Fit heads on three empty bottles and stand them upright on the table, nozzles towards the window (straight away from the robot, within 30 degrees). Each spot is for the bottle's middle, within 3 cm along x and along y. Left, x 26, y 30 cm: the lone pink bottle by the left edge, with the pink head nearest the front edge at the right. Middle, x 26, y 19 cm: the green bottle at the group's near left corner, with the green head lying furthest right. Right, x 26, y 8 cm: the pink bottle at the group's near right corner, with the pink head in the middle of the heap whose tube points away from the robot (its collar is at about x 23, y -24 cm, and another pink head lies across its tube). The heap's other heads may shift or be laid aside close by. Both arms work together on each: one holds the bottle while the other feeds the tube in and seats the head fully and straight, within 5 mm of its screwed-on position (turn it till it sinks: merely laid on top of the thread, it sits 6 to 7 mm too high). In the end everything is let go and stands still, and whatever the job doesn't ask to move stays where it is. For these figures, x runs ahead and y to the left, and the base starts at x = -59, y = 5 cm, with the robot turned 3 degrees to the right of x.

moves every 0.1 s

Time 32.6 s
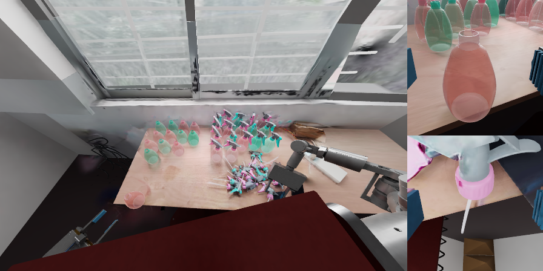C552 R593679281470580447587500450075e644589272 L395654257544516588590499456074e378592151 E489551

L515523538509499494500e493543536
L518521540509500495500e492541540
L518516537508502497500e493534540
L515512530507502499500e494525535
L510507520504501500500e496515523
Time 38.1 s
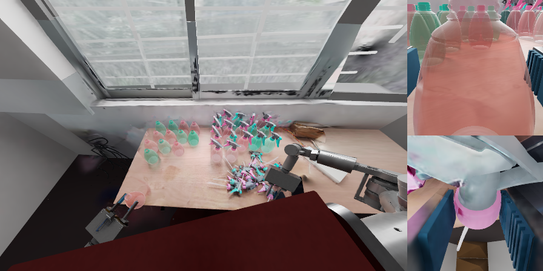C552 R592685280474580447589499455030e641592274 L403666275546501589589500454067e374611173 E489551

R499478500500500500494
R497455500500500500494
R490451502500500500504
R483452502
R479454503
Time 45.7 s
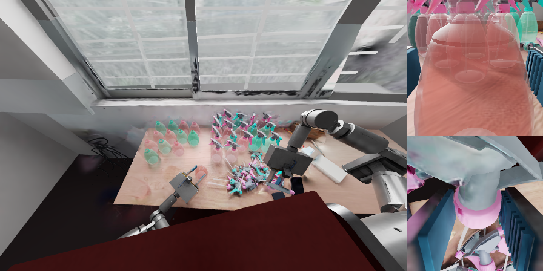C552 R571634281474581447404485525030e640582285 L492666312569499572572501431067e405630215 E489551

R490503506502503500500e495507503
R479506513504505500500e489513506
R468507518506507501500e481520509
R457506521506511503500e475527508
R447503523505514505500e469532507
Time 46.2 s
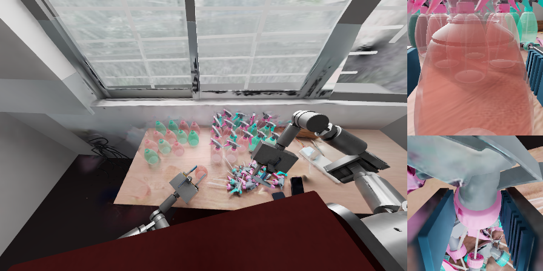C552 R554636291465584459410481539030e631592288 L492666312569499572572501431067e405630215 E489551

R439499524504518507500e464536504
R433493524502522510500e459539499
R433487523498525512500e456540492
R436483523493527514500e453539487
R441480523489529515500e453536480
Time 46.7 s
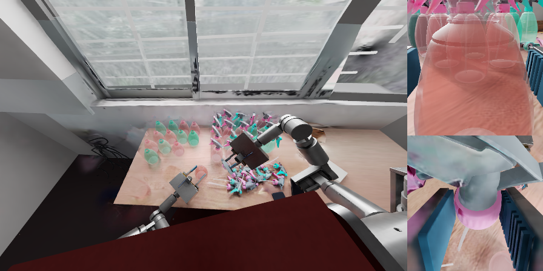C552 R520630305434573481444469576030e609611284 L492666312569499572572501431067e405630215 E489551

R450480523486530515500e453532476
R460482522483529514500e455527472
R469486520481527513500e458522472
R478491518482524511500e464516473
R486496514484519508500e471511476
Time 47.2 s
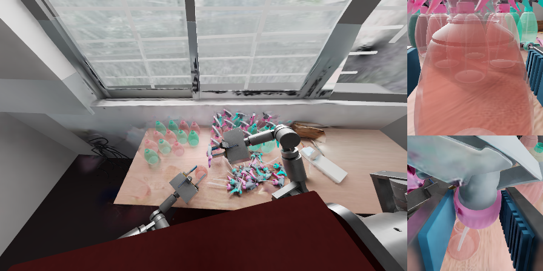C552 R502623316415552501496491599030e588624271 L492666312569499572572501431067e405630215 E489551

R491499510488514506500e478507482
R495499506493508504500e488504488
R499500502497503502500e496501496
hold
hold
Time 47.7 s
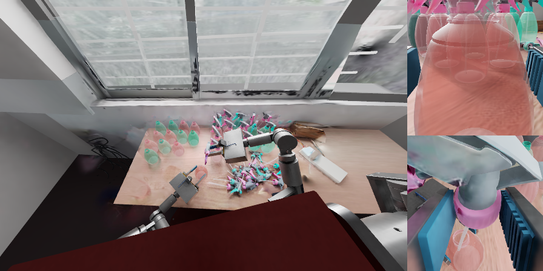C552 R501623318413548506507500600030e582626266 L492666312569499572572501431067e405630215 E489551

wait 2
R494503500501499502500e499501496
R484509500501499506500e498504487
R484511500500500507500e498504485
R492506500499501503500e499502492
R498501500
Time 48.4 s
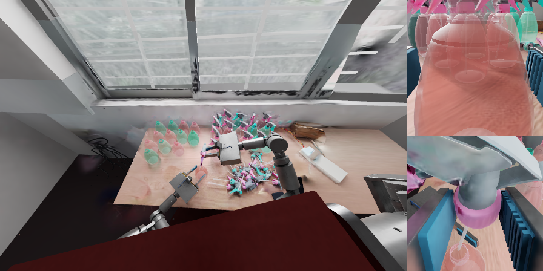C552 R496627319409542506507501600030e582627262 L492666312569499572572501431067e405630215 E489551

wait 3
R500502500
R500503500
R500504499501500500500
R500504499
R500503500
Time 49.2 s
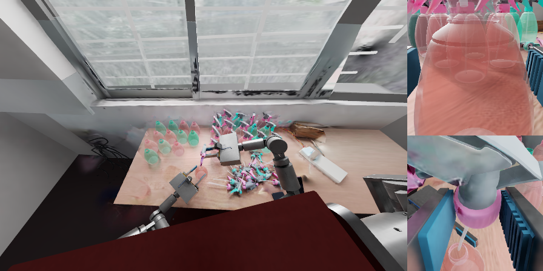C552 R496628318409542506507499600030e582627261 L492666312569499572572501431067e405630215 E489551

R500503500e507500501
R500504500e508500501
R501504500
R500504500
R500504500
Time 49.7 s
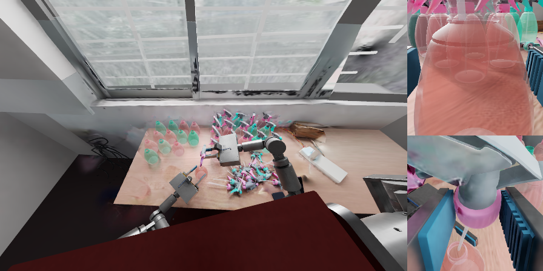C552 R495629318409542506507499600030e584627260 L492666312569499572572501431067e405630215 E489551

R500503500
R500503500
R500504500
R500504500
R500503499
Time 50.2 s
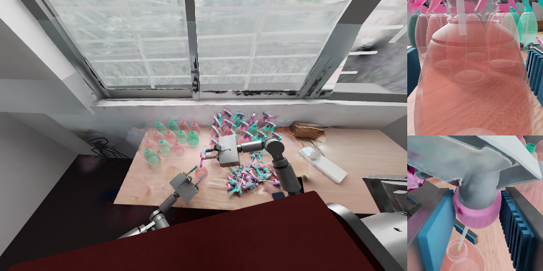C552 R495631318409542506507499600030e584627260 L492666312569499572572501431067e405630215 E489551

hold
hold
hold
hold
R495522496499500496500e500501495
R486560485498500488500e499502484
